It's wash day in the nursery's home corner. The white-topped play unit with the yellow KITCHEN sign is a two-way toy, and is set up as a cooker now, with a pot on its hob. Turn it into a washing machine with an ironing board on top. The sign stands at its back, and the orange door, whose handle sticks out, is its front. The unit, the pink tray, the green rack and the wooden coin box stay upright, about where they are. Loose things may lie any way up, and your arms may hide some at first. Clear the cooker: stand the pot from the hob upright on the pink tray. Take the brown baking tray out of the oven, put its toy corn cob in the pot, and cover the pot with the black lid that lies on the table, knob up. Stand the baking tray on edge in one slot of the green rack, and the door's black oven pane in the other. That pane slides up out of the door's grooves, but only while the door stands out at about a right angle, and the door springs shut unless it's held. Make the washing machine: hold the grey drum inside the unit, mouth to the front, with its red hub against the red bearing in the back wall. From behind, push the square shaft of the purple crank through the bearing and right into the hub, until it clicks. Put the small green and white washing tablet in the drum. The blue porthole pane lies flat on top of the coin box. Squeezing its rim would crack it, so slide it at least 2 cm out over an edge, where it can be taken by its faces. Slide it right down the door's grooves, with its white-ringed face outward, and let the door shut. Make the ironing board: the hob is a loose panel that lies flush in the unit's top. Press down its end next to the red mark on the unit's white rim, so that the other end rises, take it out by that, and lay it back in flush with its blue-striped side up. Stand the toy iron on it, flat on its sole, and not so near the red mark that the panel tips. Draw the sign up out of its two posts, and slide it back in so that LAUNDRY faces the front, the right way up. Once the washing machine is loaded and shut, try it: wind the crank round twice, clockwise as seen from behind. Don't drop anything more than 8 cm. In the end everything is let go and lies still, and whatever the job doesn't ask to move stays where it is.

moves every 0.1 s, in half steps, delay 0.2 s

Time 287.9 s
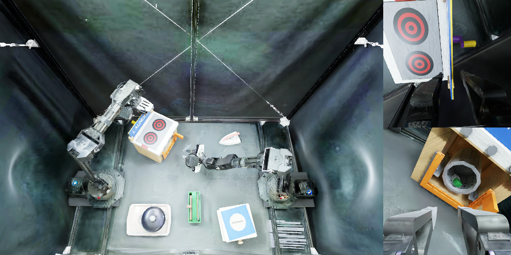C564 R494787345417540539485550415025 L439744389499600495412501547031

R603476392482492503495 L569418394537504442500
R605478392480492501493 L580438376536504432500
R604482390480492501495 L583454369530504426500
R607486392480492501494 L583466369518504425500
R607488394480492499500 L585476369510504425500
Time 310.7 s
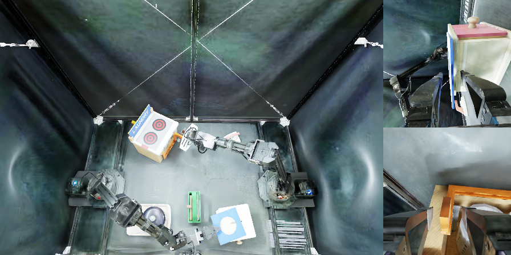C564 R485789376455582535544487589038 L536780255597499524500600502031

R490460509505500510500
R491460511505500510500
R490460509505500510500
R492462508503502510500
R492462508502502508500
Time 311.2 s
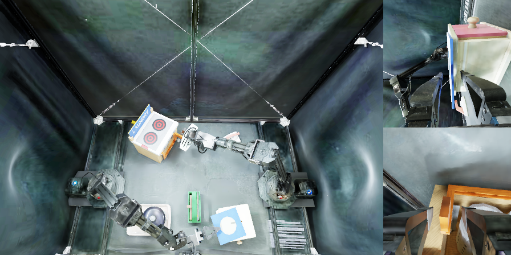C564 R484788376455582535544487589038 L536780255597499524500600502031

R492462506502502508500
R490460509503500510500
R488460507503500510500
R488460509503500510500
R490462509505500510500
R490458509505500510500
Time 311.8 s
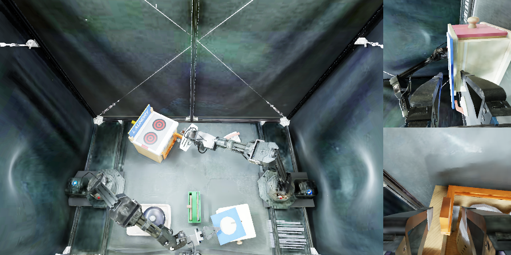C564 R485789376455583534544487589038 L536780255597499524500600502031

R491456511505502510500
R492456508503502510500
R490458507503502510500
R490458509503500510500
R490458509503500510500
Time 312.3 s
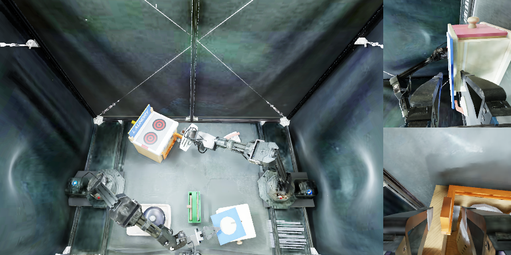C564 R485789376455582535544486589038 L536780255597499524500600502031

R490458509503500510500
R492458508503502510500
R491456511505502510500
R491458511505502510500
R490458509503500510500
R488456509503500510500
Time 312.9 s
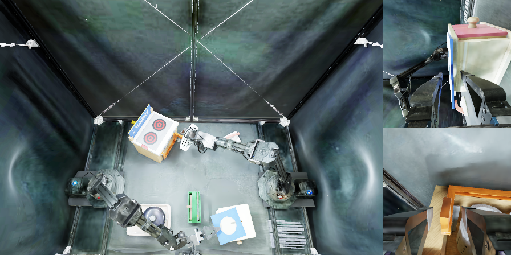C564 R485789376455582535544486589038 L536780255597499524500600502031

R490458509503502510500
R488456509505500510500
R490458509505500510500
R490458509503502512500
R490458509503502512500
R490458507503500510500
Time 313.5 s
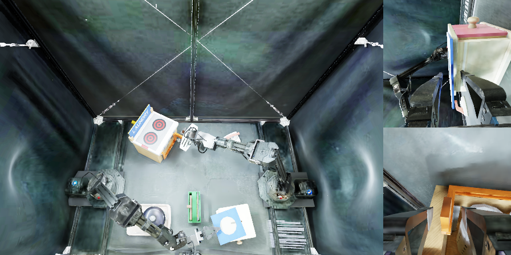C564 R485788376455582535544486589038 L536780255597499524500600502031

R490460507503500510500
R492460508503502510500
R492460508503502510500
R492458508505502510500
R492460508503500510500
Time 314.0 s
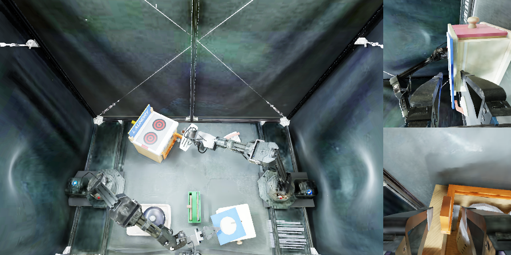C564 R485788376455582535544487589038 L536780255597499524500600502031

R492460506503500510500
R492458506503500510500
R492460508503502510500
R492460506503500510500
R492458506505500510495 L500502502500498500470
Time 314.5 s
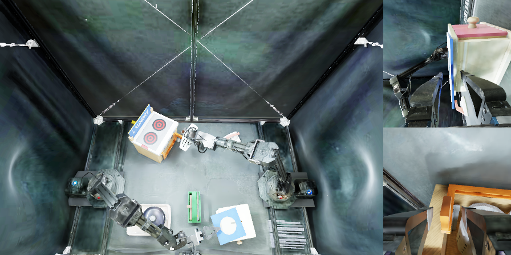C564 R484788376455582535544487589038 L536780255597499524500600502031

R492460506505500510495 L500502502500498500470
R492460506502500508490 L500498502500498500483
R494460506502502508490
R492460506503502510490
R490460507503500510490
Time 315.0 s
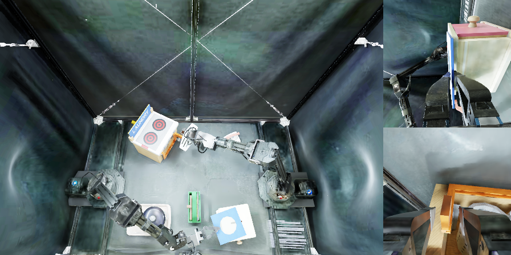C564 R485788376455582535544486589026 L536780255597499525500600502004

R492460506503500510490
R490458507503500510490
R492460508503500510492
R492460506503500510494
R490458507505500510495
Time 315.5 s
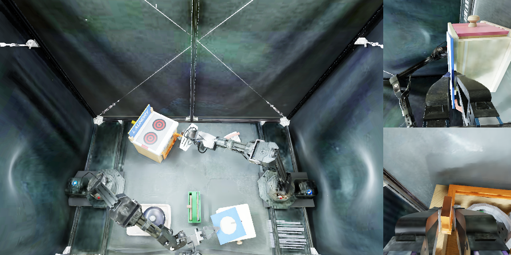C564 R485788376455582535545487589012 L536780256597499525500600502004

R490458507504500508495
R492460506504500508505
R490458507505500510500
R490460507505500510500
R490458507504500508500
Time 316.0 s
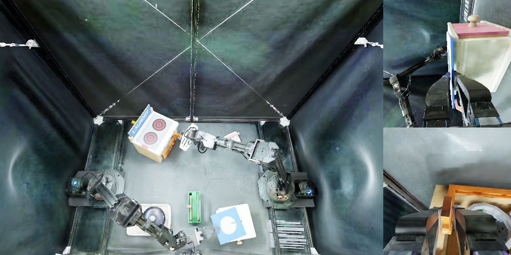C564 R485788376455582534545487588012 L536780256597499525500600502004

R490458507504500508500
R490458507505500510500
R490460507505498510500
R490460507504498508500
R490458507505498510500
R490458507505500510500
R490460507504498508500
R490458507504498508500
R490460507504498508500
R490458507505500510500
R490458507505500510500
R490458507505498510500
R490458507507498510500
R490460507504498508500
R490458507504500508500
R490460507504500508500
R490458507505498510500
R490458507505498510500
R490458507504498508500
R490458507504498508500
R490458507505500510500
R498460498501506512500 L494476498
R506462492497516512500 L492450498
R513464481495522514500 L486422501
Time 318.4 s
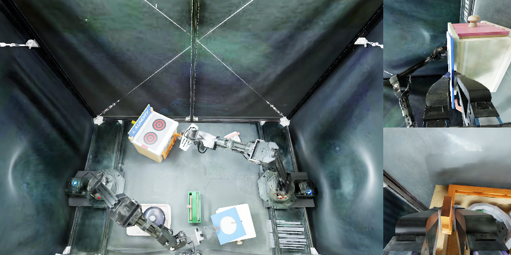C564 R485788376455582535546488588012 L536780256597499525500600503004

R517466477493524514500 L480406499496502498497
R521464473493528514500 L466396506492510500497
R520464469493530516500 L455392514488516501497
R522464463495534514500 L443384529482520501497
R522462461497534512500 L434380540478524501497
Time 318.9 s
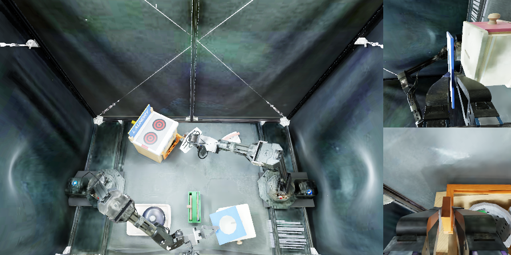C564 R490789371458582538564497577011 L532763256598501521499600500004

R520462457501536510500 L433378554474524501497
R518462457503536510500 L431384562474522501497
R514464455502536508500 L431392566474520499497
R512462453502536508500 L429398564474522499497
R507464450502536508500 L432404570476520501497
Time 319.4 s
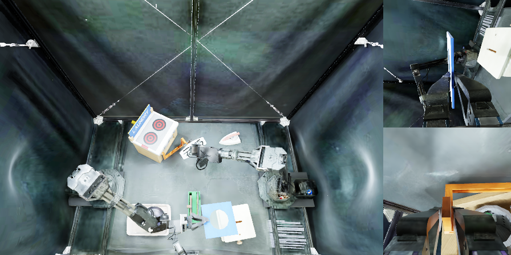C564 R496789362469582548583499555011 L518736264600502501498598481004

R505464450502536508500 L432408574476518501497
R499464452502536508500 L432416580478512503497
R496466456502538508505 L434422584480510507497
R492466456503538510500 L439420601480500505497
R490466456503538510500 L442416623480490501497
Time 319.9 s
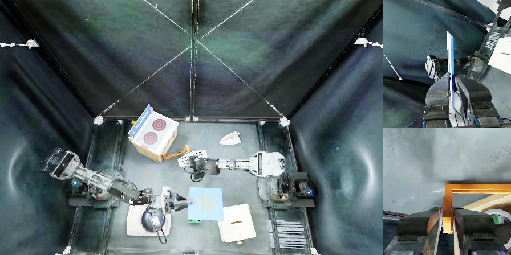C564 R499788351483582554595499532010 L504714278599499488497594465004

R486466457503538512500 L444440613485494513497
R484466457501538516500 L445464595485504527497
R482466457501538518500 L451486599486500541497
R478466457501538518500 L456496614487492549497
R476466457501538520500 L468514618485482555497
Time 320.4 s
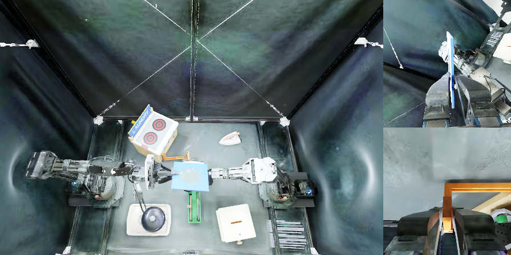C564 R499788340499581559600501501010 L488698302599508487487587453004

R472466457501538522500 L476528609481480561497
R470468458501538522500 L489546587479480563497
R468468458503536520500 L496558578477480565497
R466466462503532520500 L501566564479480565497
R466466466501528520500 L503570556479480565497
